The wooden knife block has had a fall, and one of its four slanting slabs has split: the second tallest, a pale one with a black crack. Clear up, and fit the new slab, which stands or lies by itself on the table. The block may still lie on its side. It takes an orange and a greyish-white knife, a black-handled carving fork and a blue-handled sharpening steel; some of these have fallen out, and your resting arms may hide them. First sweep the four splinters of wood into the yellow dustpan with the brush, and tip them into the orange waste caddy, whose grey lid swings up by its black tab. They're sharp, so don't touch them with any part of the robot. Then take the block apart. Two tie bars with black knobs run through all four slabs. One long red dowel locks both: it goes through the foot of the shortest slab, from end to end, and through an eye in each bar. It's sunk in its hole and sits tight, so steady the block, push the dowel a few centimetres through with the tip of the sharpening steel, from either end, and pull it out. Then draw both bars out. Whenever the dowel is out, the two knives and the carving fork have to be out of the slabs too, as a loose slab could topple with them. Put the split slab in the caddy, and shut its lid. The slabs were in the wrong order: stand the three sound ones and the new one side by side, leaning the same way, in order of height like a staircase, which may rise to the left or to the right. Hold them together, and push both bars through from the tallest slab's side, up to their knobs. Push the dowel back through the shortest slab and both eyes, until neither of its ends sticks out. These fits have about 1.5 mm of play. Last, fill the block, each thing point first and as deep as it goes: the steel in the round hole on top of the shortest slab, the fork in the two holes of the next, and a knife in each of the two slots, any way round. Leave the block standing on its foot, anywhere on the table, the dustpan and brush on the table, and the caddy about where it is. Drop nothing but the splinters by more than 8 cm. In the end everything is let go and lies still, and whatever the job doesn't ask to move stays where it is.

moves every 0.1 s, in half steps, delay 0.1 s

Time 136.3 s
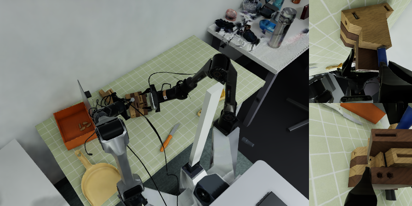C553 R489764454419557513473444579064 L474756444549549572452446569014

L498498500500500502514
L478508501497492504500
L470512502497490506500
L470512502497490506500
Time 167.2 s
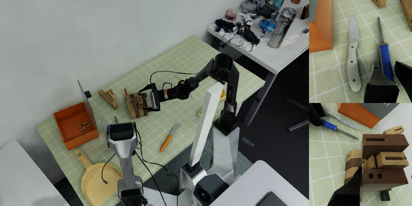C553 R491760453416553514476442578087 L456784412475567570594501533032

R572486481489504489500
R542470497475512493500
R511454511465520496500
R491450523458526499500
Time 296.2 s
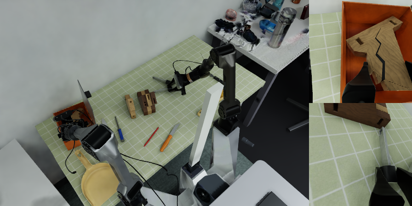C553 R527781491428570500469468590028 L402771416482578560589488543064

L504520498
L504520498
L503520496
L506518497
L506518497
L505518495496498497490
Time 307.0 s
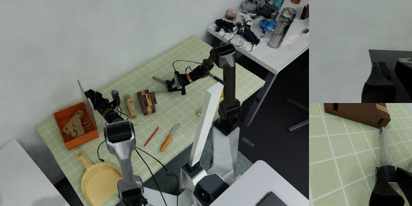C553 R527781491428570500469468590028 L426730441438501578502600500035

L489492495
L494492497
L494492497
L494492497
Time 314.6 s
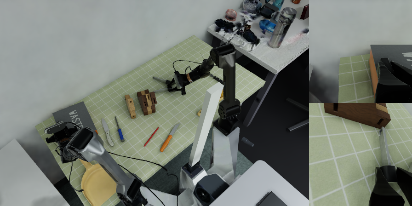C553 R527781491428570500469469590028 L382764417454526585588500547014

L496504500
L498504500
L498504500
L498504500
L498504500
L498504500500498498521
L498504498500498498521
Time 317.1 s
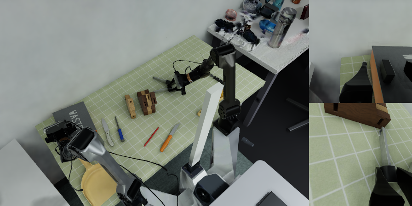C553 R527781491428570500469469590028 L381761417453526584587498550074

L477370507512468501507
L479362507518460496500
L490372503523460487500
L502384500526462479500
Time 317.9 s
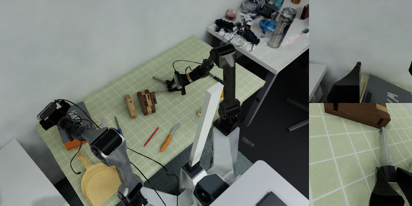C553 R527781491428570500469469590028 L381731416429525566561476575086

L553486520519490457500
L557496525517494456500
L562506529515496454500
L564512532513498454500
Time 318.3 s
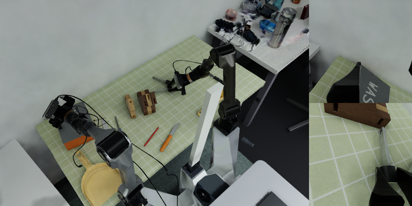C553 R527781491428570500469469590028 L390732419433538564547456576086

L569520536511500454500
L573524537511502454500
L552510528508502469500
L552512528506502469500
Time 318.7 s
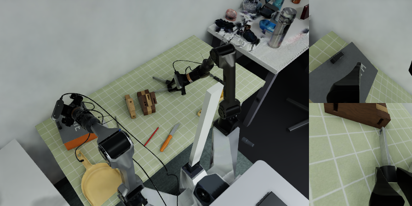C553 R527781491428570500469469590028 L401739424444552565534443575086

L556516529506504467500
L548512526505504471500
L554520530502506469500
L560528533500506468500
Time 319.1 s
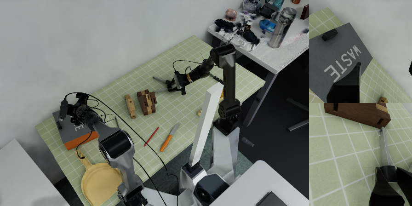C553 R527781491428570500469469590028 L410743427454559566523436573086

L554526530501506472500
L560530529500506468500
L566530530500506466500
L560526529501508472500
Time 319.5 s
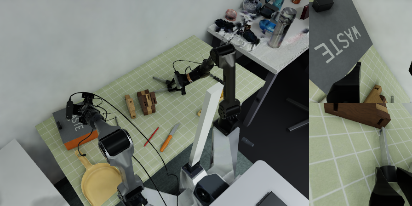C553 R527781491428570500469469590028 L420749431469567567512433573086

L564526528498508470500
L568528530498510466500
L561524525498508470500
L570524526498508468500
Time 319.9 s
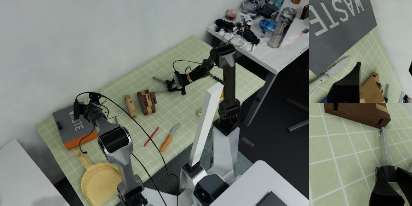C553 R527781491428570500469469590028 L430754434482572567504432574086

L576526527498510466500
L567522524498510470500
L571520524498510468500
L576520525498510466500
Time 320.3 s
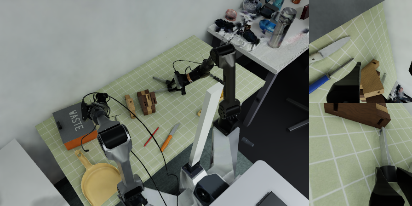C553 R527781491428570500469469590028 L441759437497575566494434575086

L567516522499510472500
L571514520498510470500
L571512520498510470500
L569510520498510470500
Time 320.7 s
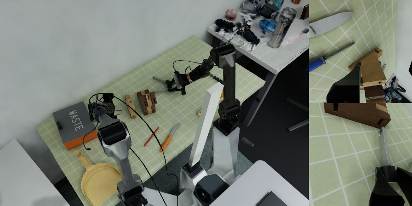C553 R527781491428570500469469590028 L451763440512575565485437576086

L550504514498508480500
L542500513500508484500
L538500512500506486500
L538500512500506484500
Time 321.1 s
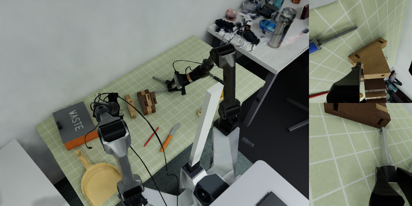C553 R527781491428570500469469590028 L460765442523574563480440577086

L535500510500506486500
L531498508499506488500
L527498509501506490500
L527498509501504490500
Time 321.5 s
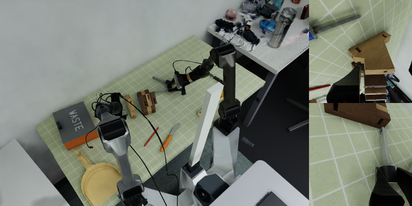C553 R527781491428570500469469590028 L464765442528573562477442578086

L525498509501504490500
L525498507499504490500
L519498504499506494500
L513496505500504496500
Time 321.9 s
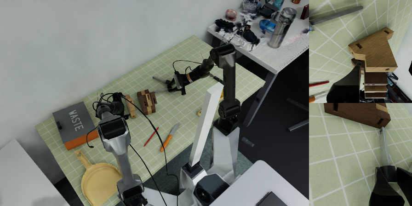C553 R527781491428570500469469590028 L466766443532572562475443578086

L509496505
L509496505
L509496505
L509496505
L506496503
L506496503
L506496503
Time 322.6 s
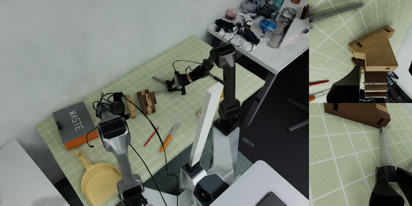C553 R527781491428570500469469590028 L467766443533572562475443579086

L506498501
L506498501
L506498501
L506498501
L504498502
L504498502
L504498502
L504498502
L504498502
L504498502
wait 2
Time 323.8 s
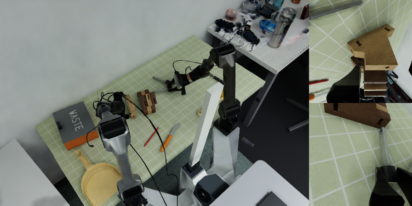C553 R527781491428570500469469590028 L468765443533571562475443579086

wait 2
L509510507
L514518514
L516522518500502500500
L510518519
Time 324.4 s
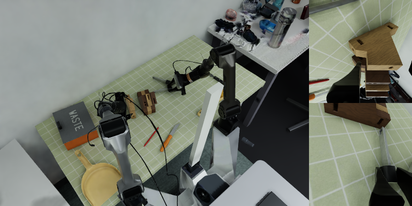C553 R527781491428570500469469590028 L470767444535572560476445580086

L504512518
L502510516
L500510516
L500510516
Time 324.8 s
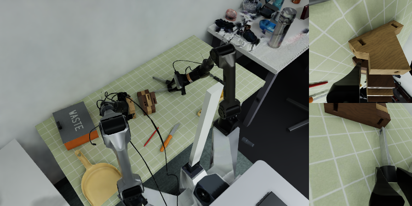C553 R527781491428570500469469590028 L472770446536572560476445580086

L500510516
L498508514
L495504511
L495500507
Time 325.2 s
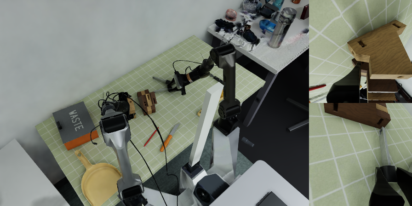C553 R527781491428570500469469590028 L473772448536572560476445580086

L495500507
L495500505
L493498505
L493498505
L493498505
L493498505
L493498505
L494500503
L496500502
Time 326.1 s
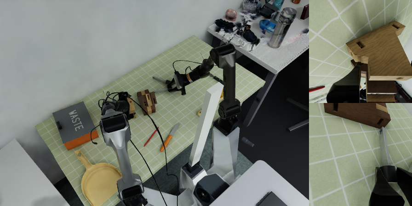C553 R527781491428570500469469590028 L473772449535571561476444580086

hold
hold
hold
L500500500500500500467
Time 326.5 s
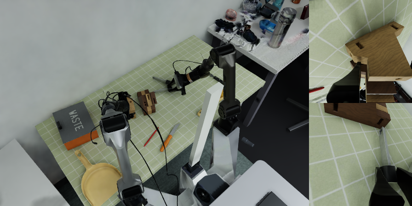C553 R527781491428570500469469590028 L472771449535571561476444579086

L500500500500500500467
L500500500500500500480
L500502498500500498490
L500500498500500498490
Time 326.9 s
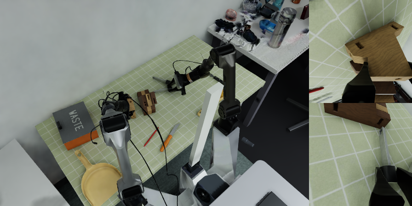C553 R527781491428570500469469590028 L472771449534571561476444579064

L500500498500500500490
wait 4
L500488498
L500476498
L508472501
L519468506
L529472511
L532474512
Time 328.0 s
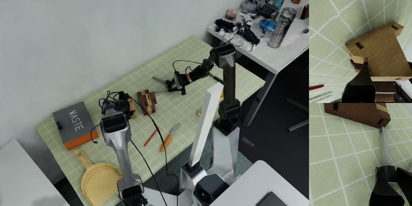C553 R527781491428570500469469590028 L474771449535572560475446580064

L528474515
L516476512
L514476512
L512476513
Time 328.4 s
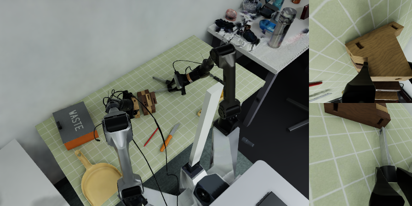C553 R527781491428570500469469590028 L478771449535573559476446581064

L516476512
L518476512
L516476512
L509476511
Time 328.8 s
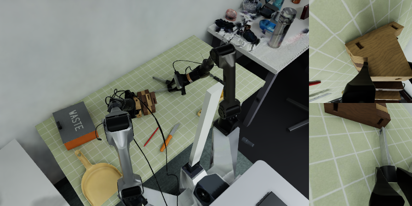C553 R527781491428570500469469590028 L481771450535573559477446581064

L503476510
L499476510
L499476510
L499476508
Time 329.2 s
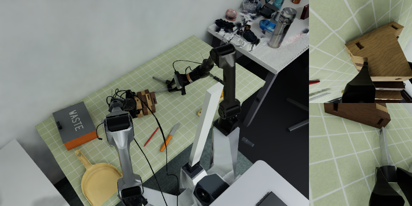C553 R527781491428570500469469590028 L481770451535573559476446581064

L499478508
L499478508
L499478508
L499478508
L499478508
L499478508
L501480506
L500486504
L500492502
L500496500
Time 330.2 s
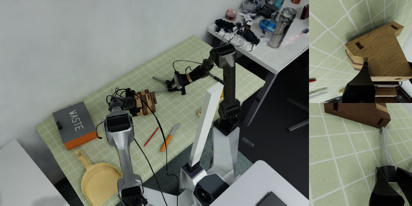C553 R527781491428570500469469590028 L481768452535572561476445580064

L500496500
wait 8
L502504500
L502506500
L502510502
L504514502
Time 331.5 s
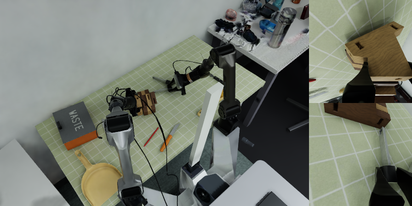C553 R527781491428570500469469590028 L481768452535571561476444579064

L504516500
L504518500498498500490
L506520499
L508522497
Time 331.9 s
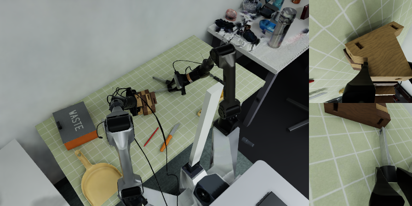C553 R527781491428570500469469590028 L482767453534571562477442578064

L507522495
L507522495494500497490
L505522495494500499490
L503522496494500497490
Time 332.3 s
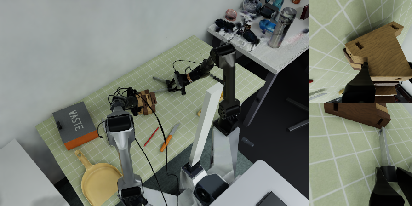C553 R527781491428570500469469590028 L483768453534571562477442578064

L502524496
L502526496
L500526498
L500526498
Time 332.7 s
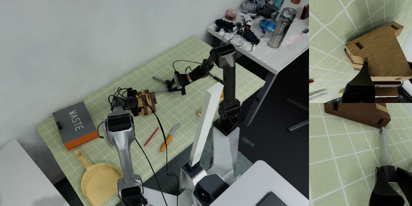C553 R527781491428570500469469590028 L483769453534571561477443579064

L500524498
L500522496
L500520496
L500520496
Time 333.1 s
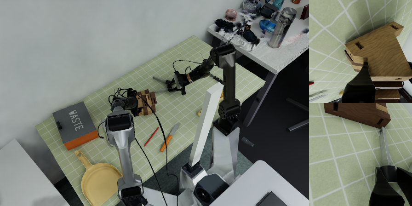C553 R527781491428570500469469590028 L483769453534571561477443579064

L500520496
L500520496
L500520496
L500520496
L500520496
L500516496
L500510496
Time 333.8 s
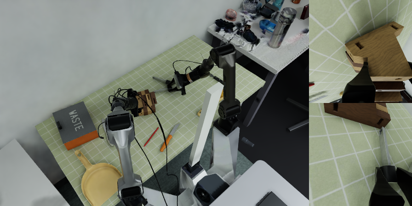C553 R527781491428570500469469590028 L483771453534572561477444579064

L500506496
L500504498
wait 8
R494498499
R487498495500498500490
R487498495
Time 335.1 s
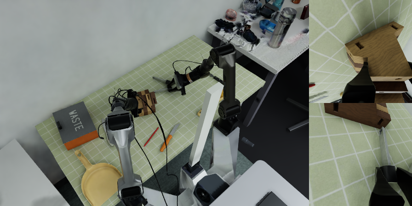C553 R527781491428570499468469589028 L483771453534572561476444580064

R486496498500498502490
R484496500
R486494502
R491496505
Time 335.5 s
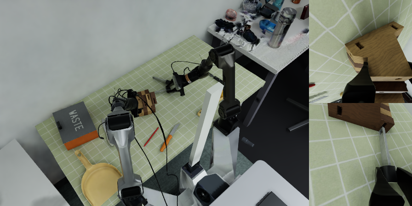C553 R525781489428570497466469589028 L483771453534572561476444580064

R495496509
R495496509
R495496509
R497496508
R497496510
R497496510
R497496510
R497496508
R499496508
R499498508
R499498508
R497498508
R497498506
R495496513
R494496519
R494496519
